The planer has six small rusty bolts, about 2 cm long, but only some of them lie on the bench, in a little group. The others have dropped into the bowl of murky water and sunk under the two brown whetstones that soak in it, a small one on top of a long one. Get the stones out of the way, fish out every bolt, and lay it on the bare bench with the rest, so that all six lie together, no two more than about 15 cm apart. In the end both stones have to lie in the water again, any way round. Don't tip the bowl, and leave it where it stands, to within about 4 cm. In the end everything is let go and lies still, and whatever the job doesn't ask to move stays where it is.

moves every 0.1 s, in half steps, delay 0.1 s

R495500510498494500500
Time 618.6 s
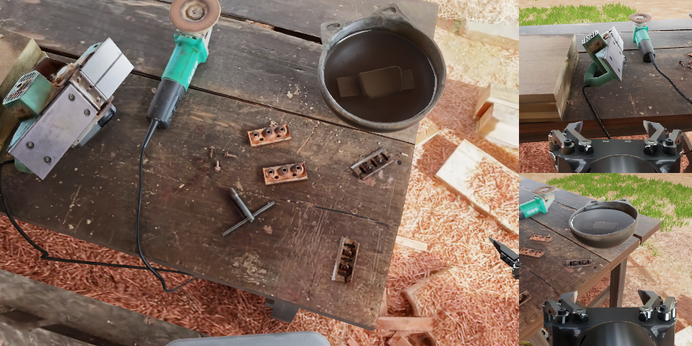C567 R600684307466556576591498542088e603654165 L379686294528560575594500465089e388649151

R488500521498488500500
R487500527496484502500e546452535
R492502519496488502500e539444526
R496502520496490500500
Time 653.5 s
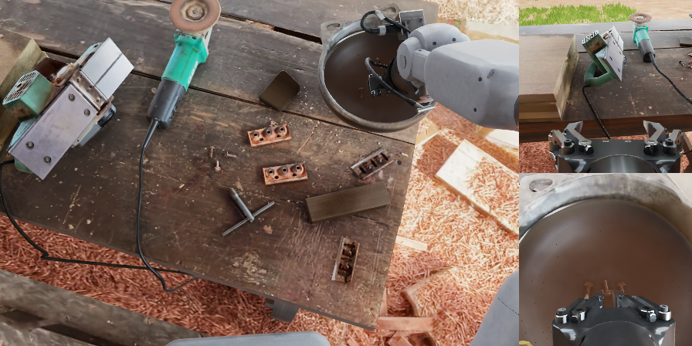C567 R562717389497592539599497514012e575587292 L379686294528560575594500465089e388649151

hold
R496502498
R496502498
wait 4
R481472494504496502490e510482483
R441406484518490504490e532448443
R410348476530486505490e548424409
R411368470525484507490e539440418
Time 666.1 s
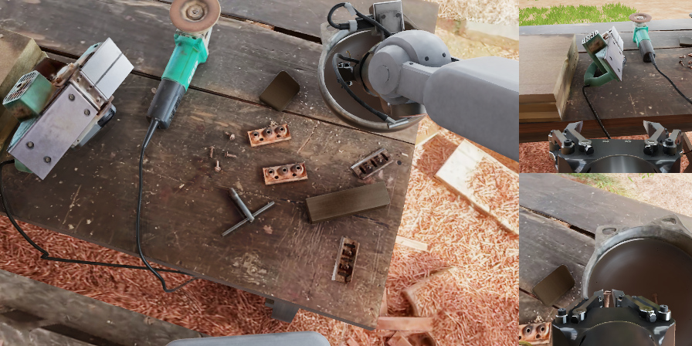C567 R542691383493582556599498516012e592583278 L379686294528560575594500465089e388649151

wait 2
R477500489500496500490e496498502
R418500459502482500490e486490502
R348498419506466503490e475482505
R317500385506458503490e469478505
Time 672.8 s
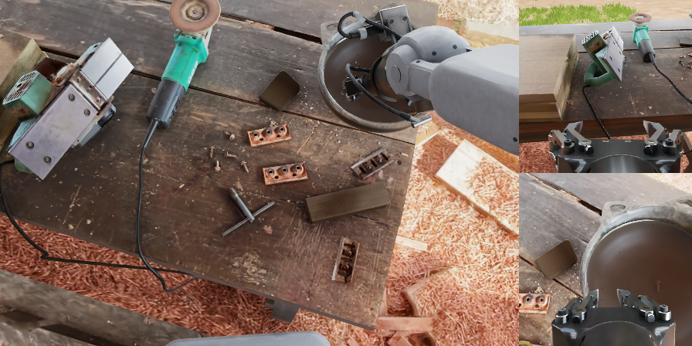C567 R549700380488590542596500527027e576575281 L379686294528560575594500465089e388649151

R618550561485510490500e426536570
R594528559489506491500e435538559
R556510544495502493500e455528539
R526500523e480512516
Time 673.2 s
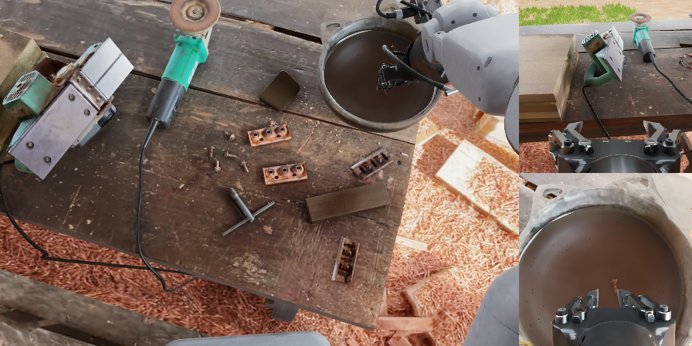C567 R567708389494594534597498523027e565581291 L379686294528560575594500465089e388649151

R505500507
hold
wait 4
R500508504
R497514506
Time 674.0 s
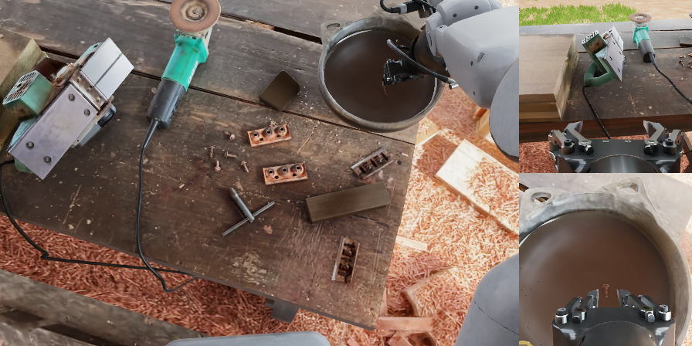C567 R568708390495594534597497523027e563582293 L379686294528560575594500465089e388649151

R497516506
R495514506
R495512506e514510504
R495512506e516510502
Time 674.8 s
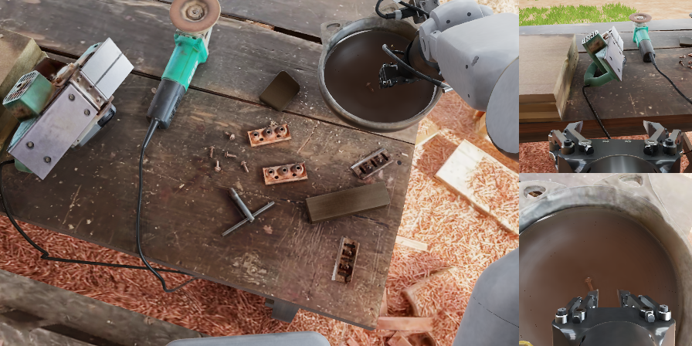C567 R568713391495594534597497523027e565586296 L379686294528560575594500465089e388649151

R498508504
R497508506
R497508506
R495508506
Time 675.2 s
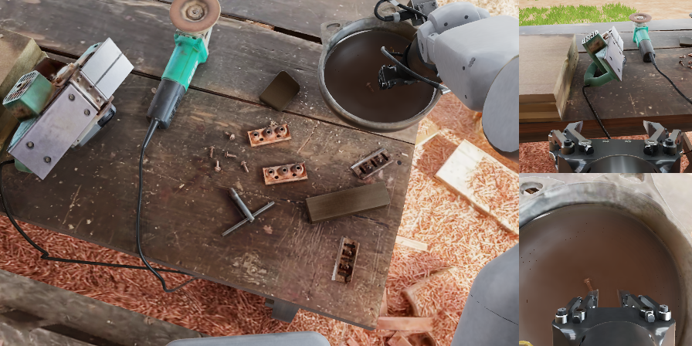C567 R568715392495594534597497523027e565587296 L379686294528560575594500465089e388649151

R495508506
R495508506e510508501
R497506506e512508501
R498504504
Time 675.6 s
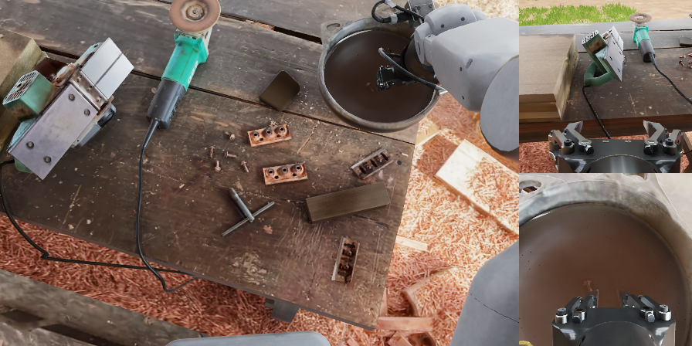C567 R567717393495594534597497523027e566589297 L379686294528560575594500465089e388649151

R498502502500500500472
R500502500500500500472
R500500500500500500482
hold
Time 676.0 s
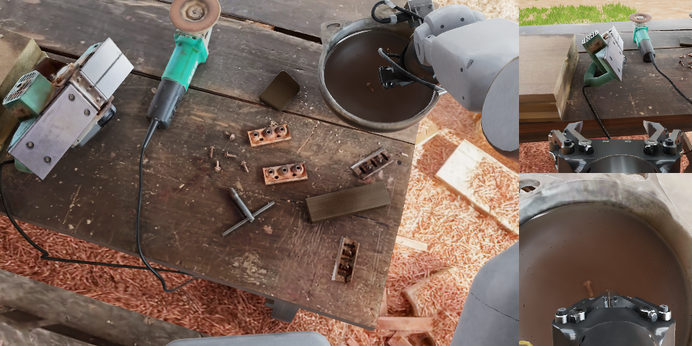C567 R567717393495594534597497523000e566589297 L379686294528560575594500465089e388649151

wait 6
R496488500502492500514
R492478501502482500508
R494478501500486502506
R494480501500482500509
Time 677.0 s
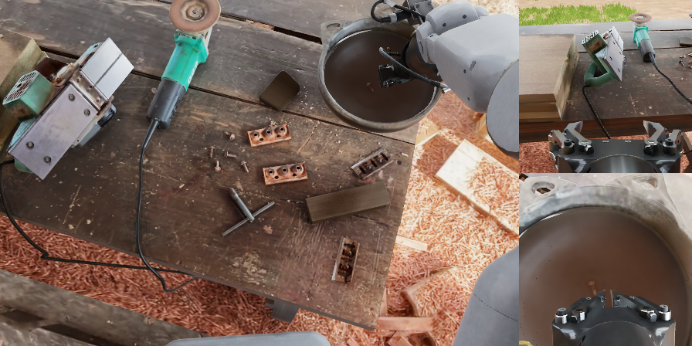C567 R565714393491594534595498531007e566588297 L379686294528560575594500465089e388649151

R488478501500474500510e486492500
R488484503500480500508e482494502
R492494503500484498514
R488500499500482500512
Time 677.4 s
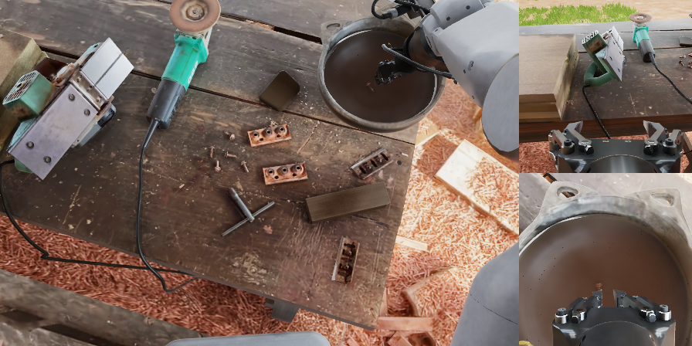C567 R563711394486594532589498545019e565587297 L379686294528560575594500465089e388649151

R486502498500482500508
R492502499500488500500
R494506501500494500500
R496510502
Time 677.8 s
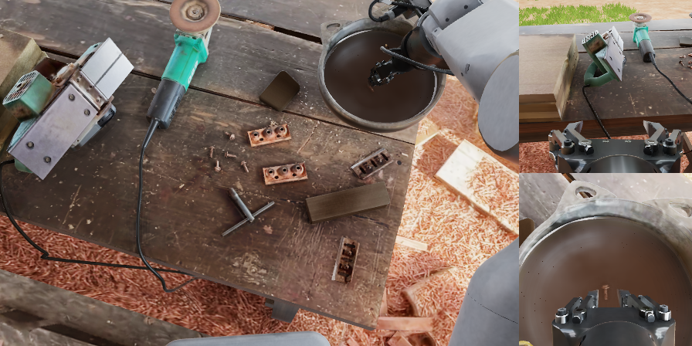C567 R561712394483594531585498553027e564588297 L379686294528560575594500465089e388649151

R496512502
R494510503500498500500
R494508503
R492508503
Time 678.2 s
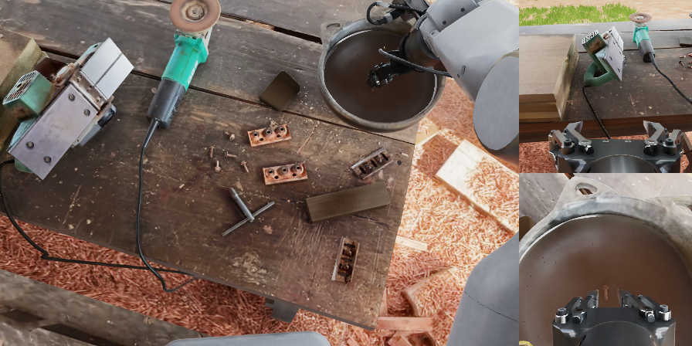C567 R560714394483594530584498554027e564590298 L379686294528560575594500465089e388649151

R494508503500498500500
R494506501
R496506502
R496508502
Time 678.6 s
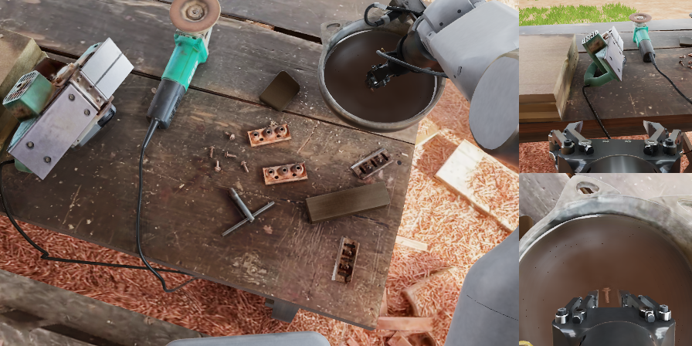C567 R559715395483594530584498554027e564591299 L379686294528560575594500465089e388649151

R496510504
R496508504
R494508503
R496508504
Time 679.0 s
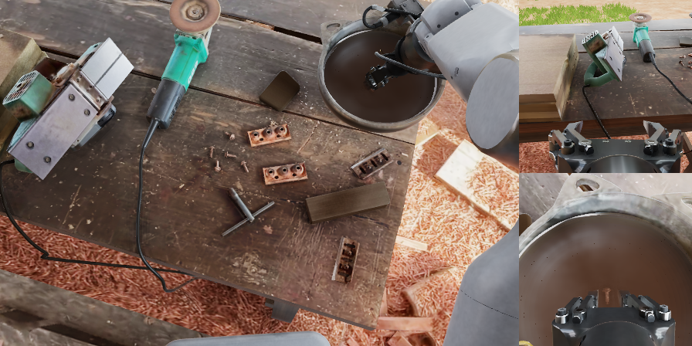C567 R559717395483594530584498554027e563592300 L379686294528560575594500465089e388649151

R496504502500498500472
R496502502500498500472
R496500500500500500482
R498500500500500500489
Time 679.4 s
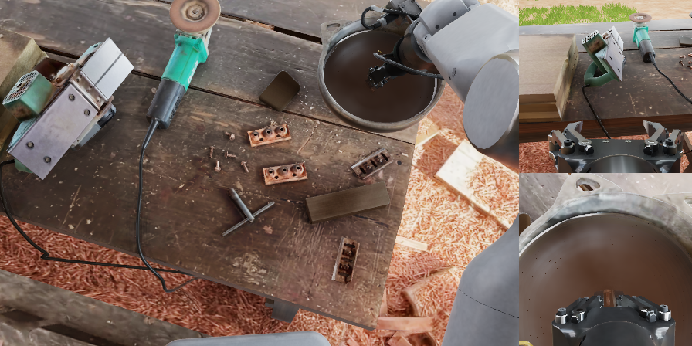C567 R559717396483594530584497555012e563592300 L379686294528560575594500465089e388649151

R496500500500500500489
R496500500500500500489
Re508500499
Re508502499
hold
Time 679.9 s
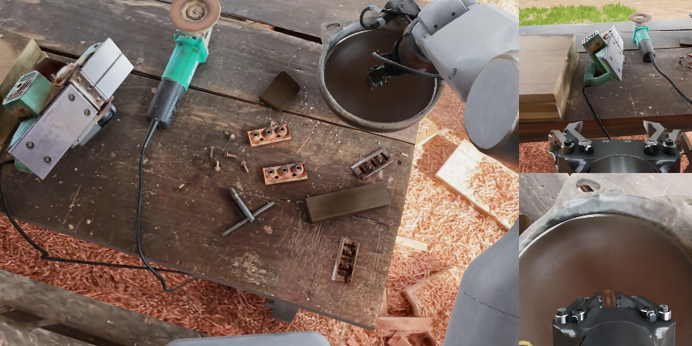C567 R559717396483594531584497555012e564592300 L379686294528560575594500465089e388649151

hold
hold
R487476494504500504490e522482482
R449416486515498512490e567446443
R405354482524494519490e597426408
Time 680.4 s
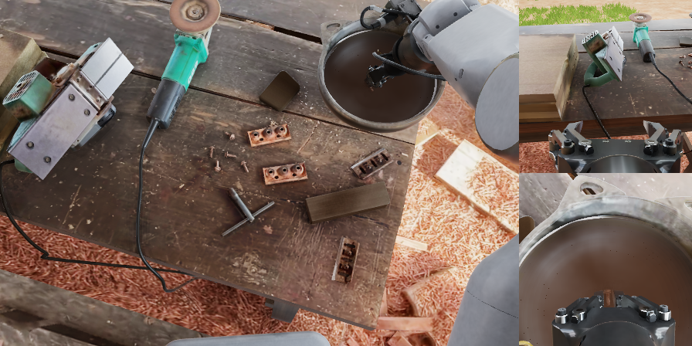C567 R556710395481592535584497554012e569589295 L379686294528560575594500465089e388649151

R398360479522490517490e580442416
R439432483511494509490e537474458
R481490488
R498506496
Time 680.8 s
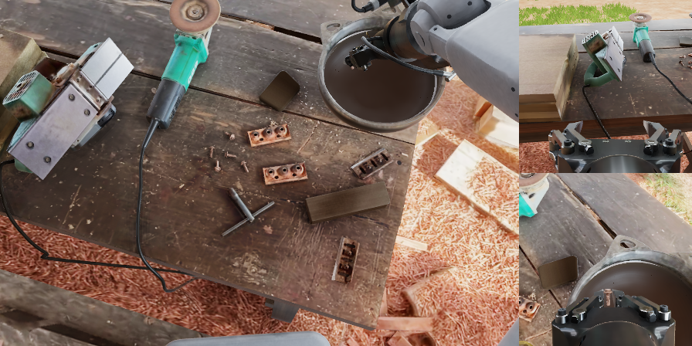C567 R543693392473586543582497557012e580581285 L379686294528560575594500465089e388649151

hold
hold
R440500495504494502490e485496506
R312496475511486507490e452488517
R209500434513478511490e423482526
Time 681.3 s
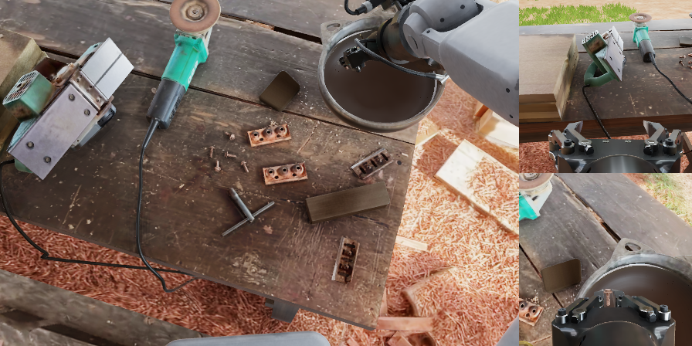C567 R529692393471583547581496559012e577580286 L379686294528560575594500465089e388649151

R304508434505484509490e448490516
R392514442500490504490e471496509
R460506480e487498505
R468504482
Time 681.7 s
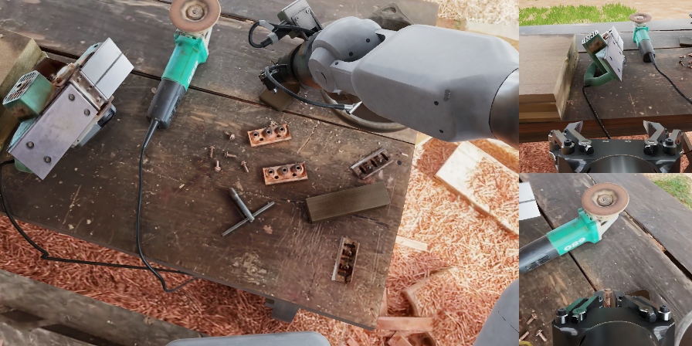C567 R497693382463581546575497566012e569579289 L379686294528560575594500465089e388649151

hold
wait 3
R484530500498500498490e490518519
R445592492491496491490e464558556
R404642473485494488490e441594582
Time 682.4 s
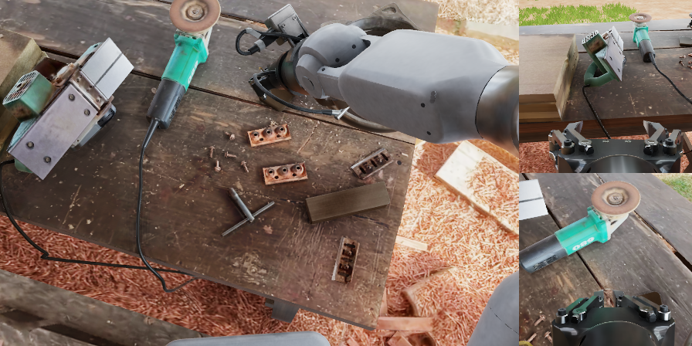C567 R494701382465583544575496566012e565583293 L379686294528560575594500465089e388649151

R412622472489494493490e448586567
R455556485494496497490e477544530
R492506503
R497494506
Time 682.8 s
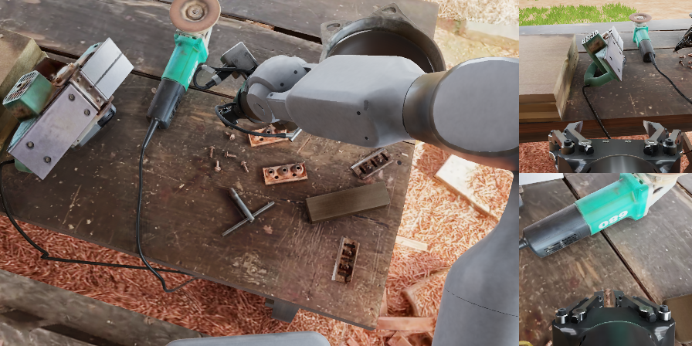C567 R483716378467586538573497568012e558594302 L379686294528560575594500465089e388649151

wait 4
R500502500
R500506500
R500510500
R500510500e513518506
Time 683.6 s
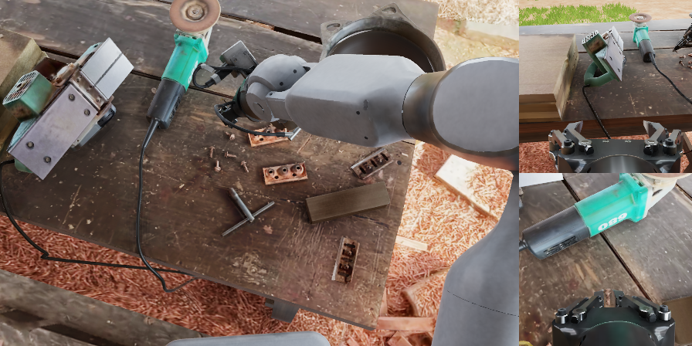C567 R483717378467586538573497568012e559595302 L379686294528560575594500465089e388649151

R500510500e515520506
R498508500
R500504500500500500516
R500500500500500500516
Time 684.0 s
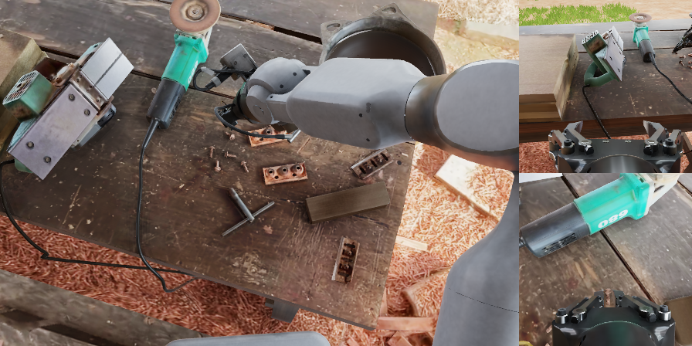C567 R483718378467586539573497568013e560597303 L379686294528560575594500465089e388649151

R500500500500500500514
R500500500500500500505
hold
hold
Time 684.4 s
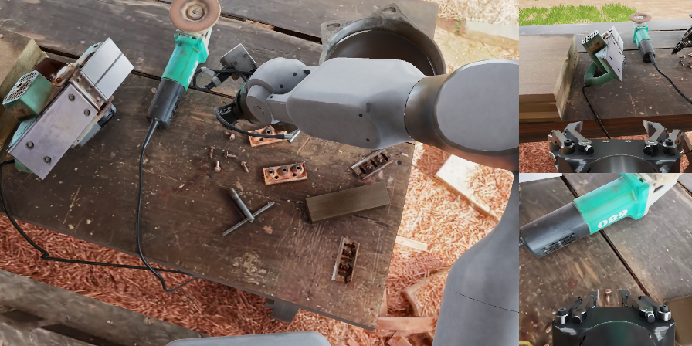C567 R483718378467586539573497568027e561596303 L379686294528560575594500465089e388649151

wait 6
R500494498500496500500e504496498
R505482492500486500500e511486491
R514466485502474500500e522472480
R533456473500466496500e529462473
R549456457497460492500e534458465
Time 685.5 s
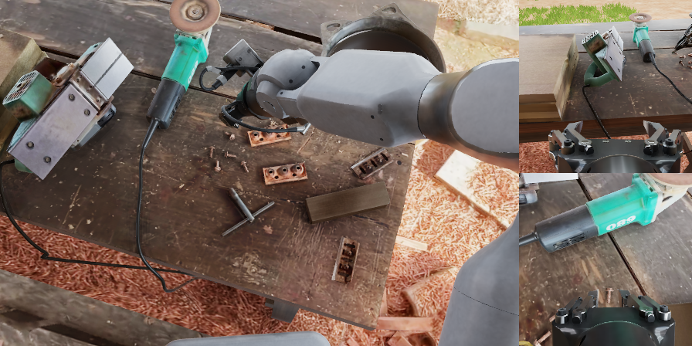C567 R485712375461586533559496580027e564592300 L379686294528560575594500465089e388649151

R562458446493460487500e536456462
R575466440492464485500e534460462
R577470442492470485500e532464463
R570480451492478485500e525474471
